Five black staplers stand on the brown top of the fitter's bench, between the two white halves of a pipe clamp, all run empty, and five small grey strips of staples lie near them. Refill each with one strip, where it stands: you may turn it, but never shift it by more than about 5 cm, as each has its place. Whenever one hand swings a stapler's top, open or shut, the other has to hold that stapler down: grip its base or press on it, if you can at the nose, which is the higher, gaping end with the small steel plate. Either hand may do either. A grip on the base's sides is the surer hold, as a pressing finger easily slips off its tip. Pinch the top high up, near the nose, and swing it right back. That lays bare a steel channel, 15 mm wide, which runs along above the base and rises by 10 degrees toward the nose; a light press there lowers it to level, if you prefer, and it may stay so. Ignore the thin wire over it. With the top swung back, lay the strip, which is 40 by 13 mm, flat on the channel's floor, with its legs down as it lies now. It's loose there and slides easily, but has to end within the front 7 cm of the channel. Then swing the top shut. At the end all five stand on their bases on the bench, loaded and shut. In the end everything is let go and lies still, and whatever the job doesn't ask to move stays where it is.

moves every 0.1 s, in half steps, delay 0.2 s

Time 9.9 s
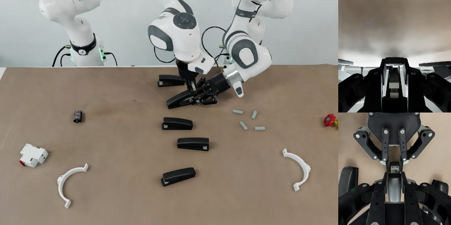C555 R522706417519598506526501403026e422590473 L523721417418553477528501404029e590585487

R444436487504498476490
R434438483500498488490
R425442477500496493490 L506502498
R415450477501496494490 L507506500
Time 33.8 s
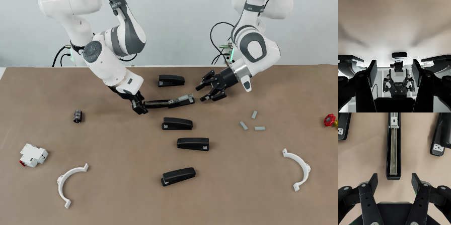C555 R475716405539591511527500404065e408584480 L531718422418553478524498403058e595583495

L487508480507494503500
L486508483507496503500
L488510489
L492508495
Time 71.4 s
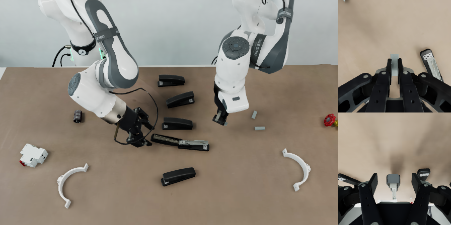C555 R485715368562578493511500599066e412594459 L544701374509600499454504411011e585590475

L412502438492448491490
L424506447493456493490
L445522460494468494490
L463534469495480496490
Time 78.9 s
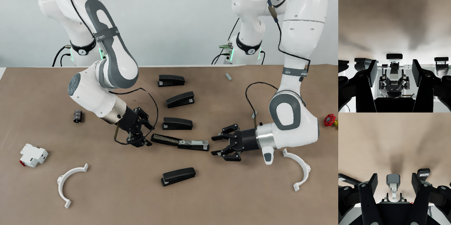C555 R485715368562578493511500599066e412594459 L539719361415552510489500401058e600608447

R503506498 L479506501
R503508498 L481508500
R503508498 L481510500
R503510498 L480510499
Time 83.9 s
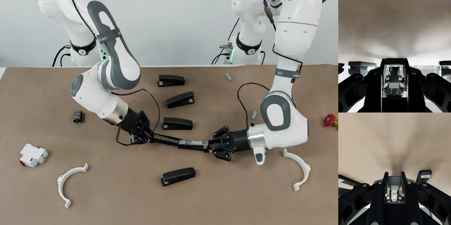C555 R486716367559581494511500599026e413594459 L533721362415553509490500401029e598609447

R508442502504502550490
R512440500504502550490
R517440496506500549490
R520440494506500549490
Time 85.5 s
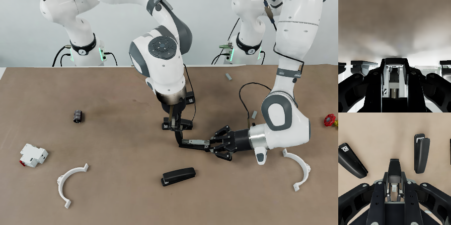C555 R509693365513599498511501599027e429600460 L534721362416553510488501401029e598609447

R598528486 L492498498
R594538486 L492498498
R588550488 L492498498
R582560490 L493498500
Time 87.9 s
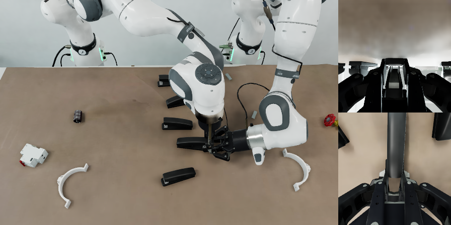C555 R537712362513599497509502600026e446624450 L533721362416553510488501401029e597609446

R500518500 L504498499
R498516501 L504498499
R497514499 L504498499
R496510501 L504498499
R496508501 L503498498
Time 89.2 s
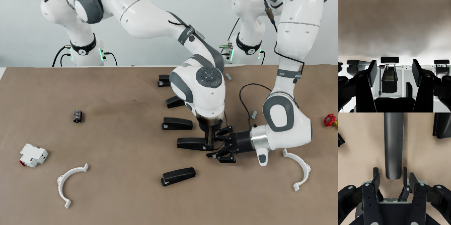C555 R538713362514599498512501599058e446625449 L537720359415552507492500400058e599609447

R426414472508486483500 L543416518501508494500
R402440456510478472500 L515412516504506488500
R386464446514472462500 L489416512508504480500
R375480436514468455500 L454440499511498469500
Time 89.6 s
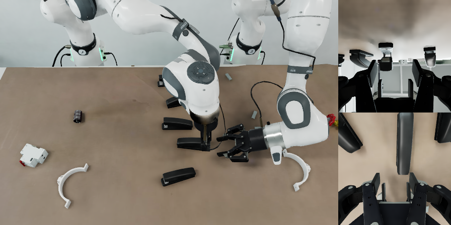C555 R532704356518598498510500599058e441622447 L544711357414550505492498400058e601606449

R372484428510468450500 L429462487513496461500
R377484425505468446500 L399486466512488449500
R384482425504468445500 L381500449512484442500
R396482432503470446500 L367506436512478437500
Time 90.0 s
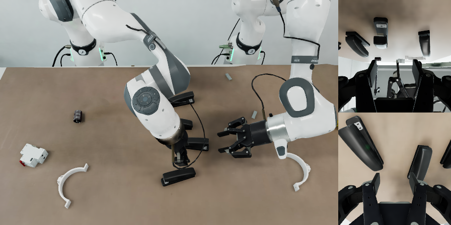C555 R510704342539592509495492600058e427620439 L539699353420560505496503400058e597602454

R407482432502470448500 L365506426509476437500
R427486433500474450500 L371510417506474439500
R443492435499476451500 L379514410502472441500
R469510446497480454500 L390524412499474448500
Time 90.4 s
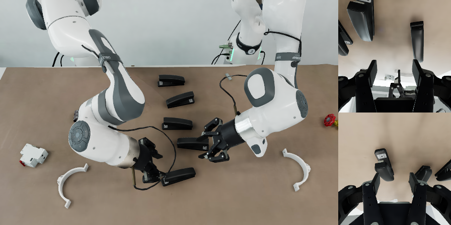C555 R491704332556581517482492598058e414625431 L519696344441581501510509401058e585605453

R489524457495482460500 L398532414497474452500
R514542477494484466500 L412548428497480459500
R532550491495486470500 L426560441496484464500
R545542499494490476500 L443564456496488472500
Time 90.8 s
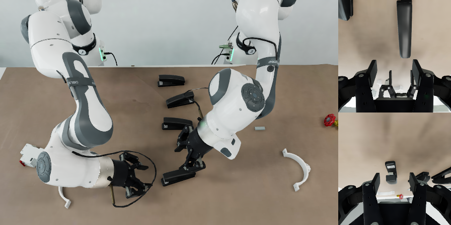C555 R484710326566572521475494597058e408636425 L506696335458591496523506403058e574613448

R548530504494492480500 L458562468496490479500
R543508500493494486500 L472550480496494483500
R538494496492496488500 L481536486497496485500
R531482492491496489500 L488520493497498488500
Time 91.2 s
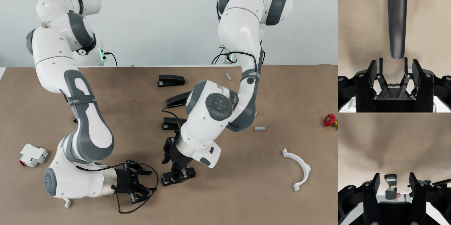C555 R488721328570567525471495596058e409645422 L497706329468595493530503405058e566626443

R522478490491498489500 L491510497497498488500
R517478489491498489500 L491504501497498488500
R514480488491498489500 L492504503498498489500
R513480491493498490500 L491506504498498489500
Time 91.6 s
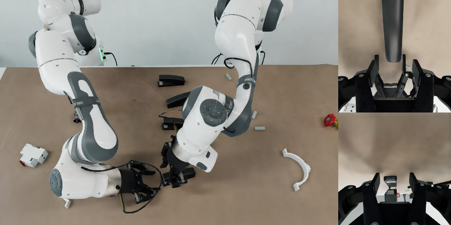C555 R490722328570567525471495595058e410647422 L497708328469595493530503405058e565630441

R513480491493498490500 L493508504498500489500
R512482492495498492500 L491508504497500492500
R507488496495498496500 L492506503
R503494498
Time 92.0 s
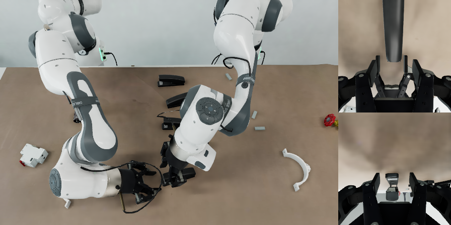C555 R491720327573565524470498595058e410647422 L496708328473596492531501405058e564631442

L502500496
L504498495
L502498496
hold
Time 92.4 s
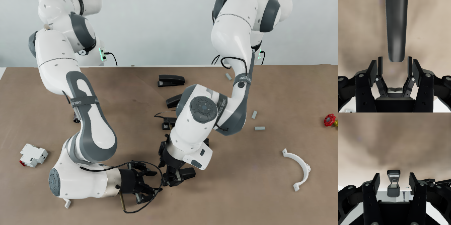C555 R492719327573564523469500595058e410647422 L496708328474596492531500405058e563631442

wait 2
R503502501 L500504500
R509502503 L500508500
R512502504 L500510500
R518504505 L500514500
R518504505 L500514500
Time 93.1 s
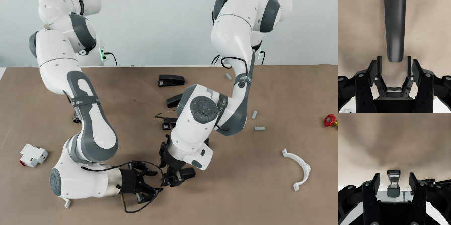C555 R493719327573564523469500595058e410647423 L496709328474596492531500405058e563631442

R515506505 L499514498
R515508505 L499514498
R515508505 L499514498
R513510506 L500512500
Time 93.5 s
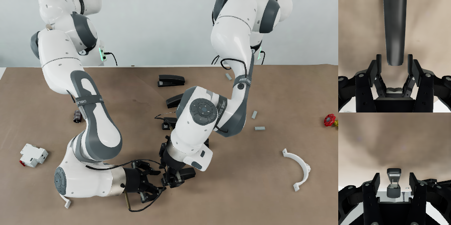C555 R495719328573565523469501595058e412647423 L496711328474596492531500405058e563632442

R513512506503502501491 L500510500499500503491
R513512506503502501491 L500510500499500503491
R508514505503502501488 L500508500499500503488
R504512502 L500506500
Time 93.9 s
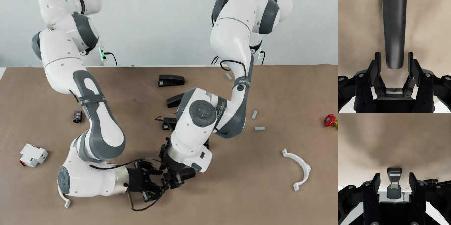C555 R497720328573565523468501595053e412647423 L496712328475596492531500405053e563633441

R501510502
R501508502
R501506502
R501506502 L498502504
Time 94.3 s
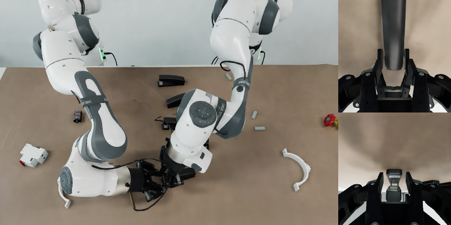C555 R498721329573565523468501595045e413647423 L496713328475596491531500405045e563633441

R501506502 L499500506
R501506502 L497500507
R501504502 L499498506
L499496506
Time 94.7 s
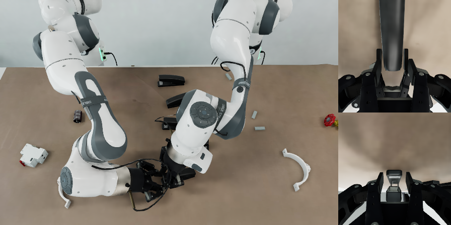C555 R498721329573565523469501595045e413648423 L496713327474596491532500405045e563633441

L501494504
L501494504
L501494504
L501496504
L501496504
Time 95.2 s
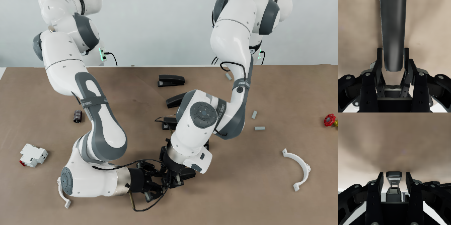C555 R498722329573564523469500595045e413648423 L496713328474596491531500405045e563633441

L499498503
hold
hold
hold
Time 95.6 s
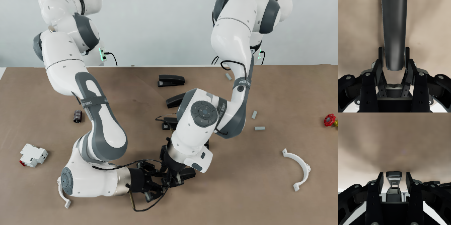C555 R498722329573564523469500595045e413648423 L496713328474596491531500405045e563632441

R500498500500500500460 L499502498500500500460
R500498500500500500460 L499502498500500500460
R500498500500500500460 L499502498500500500460
R498500501500500500471 L499502498500500500473
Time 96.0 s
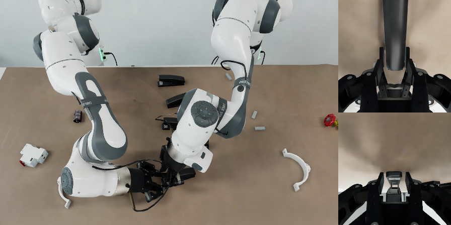C555 R498722329573564523469500595036e413648423 L496713328473596492531500405036e563632442

R498500501500500500471 L499502498500500500474
R498500501500500500471 L499502498500500500474
L499502498500500500474
hold
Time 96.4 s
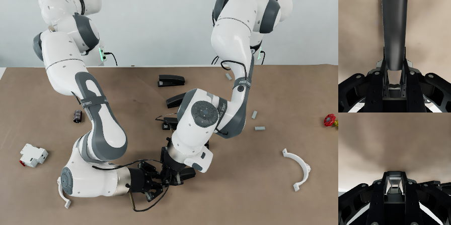C555 R498722329573564523470500595029e413648423 L496713328473596492531500405026e564631442

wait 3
L502490499497500509490
L503480501493500519490
L508464502489500534490
R502500506 L515450509485498543490
R505500511 L526440514484498549490
R506500513 L534436519484498549490
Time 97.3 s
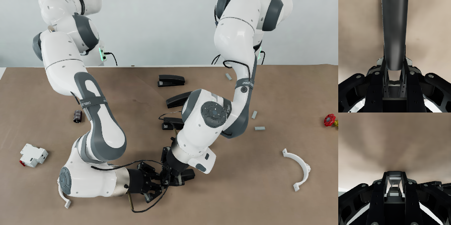C555 R497722327573565522471501596029e413648423 L496711327463592489530501405026e566628442

R507500514 L540436521483496547490
R506500513 L543438522483496547490
R505500511 L554436524486496533490
R503500508 L561434524489496519490
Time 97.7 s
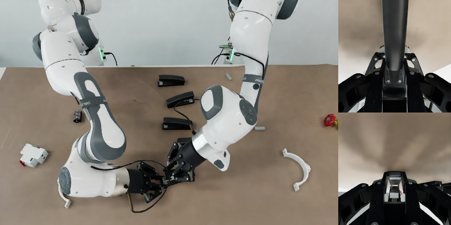C555 R498722328573564522471500596029e413647423 L499703328437576482529502404026e577616445

R498500504 L572436527493496507490
R489504498 L580436527496498501490
R482506495 L588444528
R480508494 L595452531
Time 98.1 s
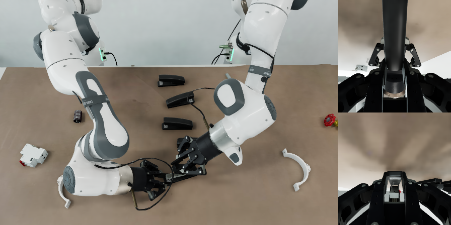C555 R500720329574563523470500595029e413647423 L506698331431569479530502405027e584609448

R482508495 L600466532
R486504497 L603476533
R491502497 L603490533
R493500497 L603498533
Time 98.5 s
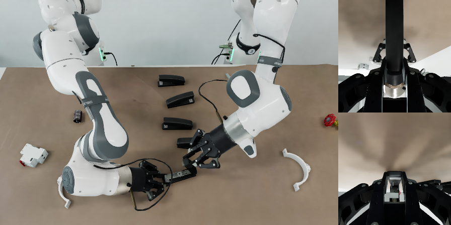C555 R499722329573564523470499595029e413647423 L516694334431569479530501405027e588604453

R493500497 L601512534
R493500497 L601522534
R496500498 L596536533
R496500498 L593546532
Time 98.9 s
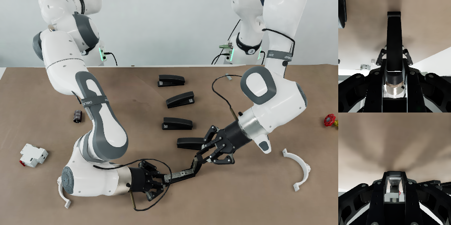C555 R499722329573564523470499595029e413647423 L527695338430568478530501405027e592600456

L586556530
L577562526
L559550521
L548548514
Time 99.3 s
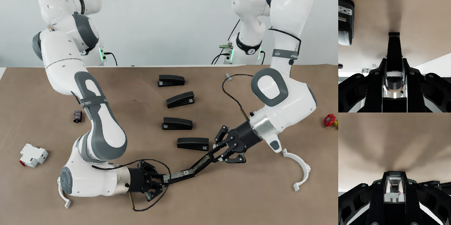C555 R498722329573564523470500595029e412647423 L537701341430568478530500405027e595599457

L539544508
R503500498 L535544506
R503500498 L531544504
R503500498 L527536501
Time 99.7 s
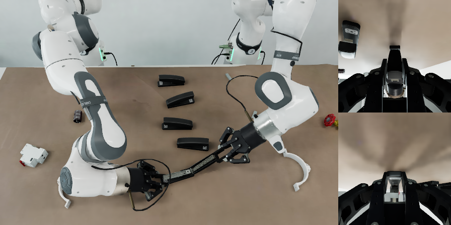C555 R498722329573564524469500595029e412647423 L541706343430568478530501405026e596600457

R503500498 L523536502
R503500498 L519534500
R503500498 L516536499
R503500498 L515534497
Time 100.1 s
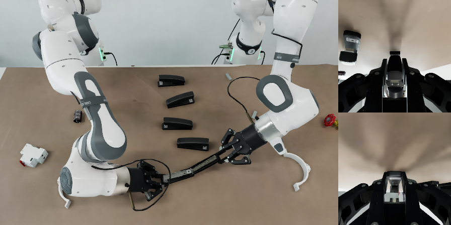C555 R498722329573564524469500595029e412647423 L542709344430568479530501405026e596600456

R503500498 L515536497
R503500498 L513536498
R503500498 L512532497501498497540
R503500498 L511528498501498497540
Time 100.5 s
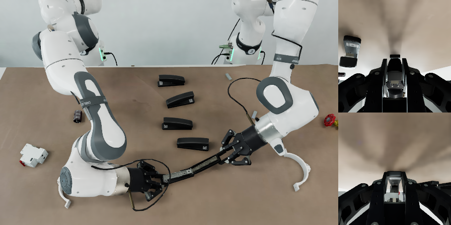C555 R497722329573564524469500595029e412647423 L543711344430568479530501405026e597601455

R503500498 L509522496501498497540
R503500498 L507516496499498498530
R503500498 L506508494499498498518
R503500498 L506502494499498498507
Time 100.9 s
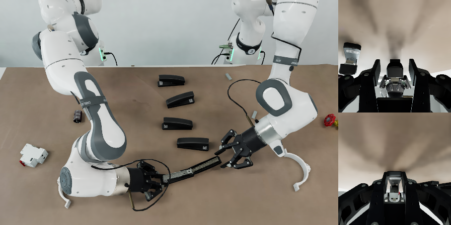C555 R497722329573564524469500595029e412647423 L544715344431569479530501405060e597602454

R503500498 L504502495
R504500499 L502500496
R504500499
R504500499
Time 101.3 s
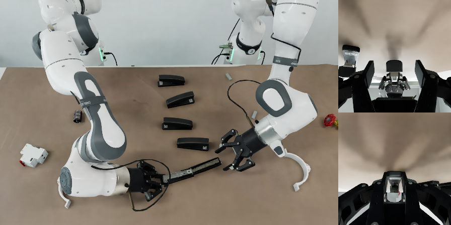C555 R497722329573564524469500595029e412647423 L544715344431569478531500405066e597602454

R503500498
R503500498
R503500498
R503500498
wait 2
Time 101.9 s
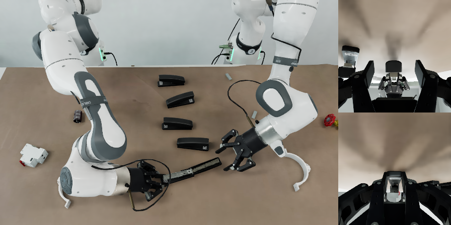C555 R498722329573564524469500595029e412647423 L545715344431569478531500405066e597602454

hold
hold
hold
hold
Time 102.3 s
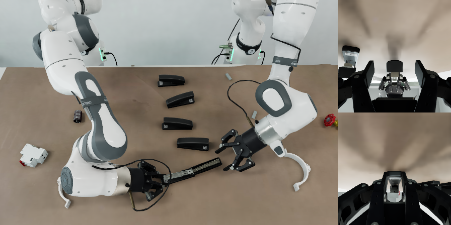C555 R498722329573564523469500595029e413647423 L544715344431569478531500405066e596602454

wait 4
L500490500
L500478500
L502450503
L504422507
L518414524502502492500
L530416542503506483500
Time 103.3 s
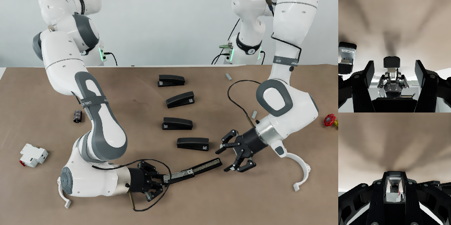C555 R498722329573564523469500595029e413647423 L544711342431569476532499405066e596601455

L555444569506510470495
L574470595510514460495
L598494620512516449490
L612504635513520444495
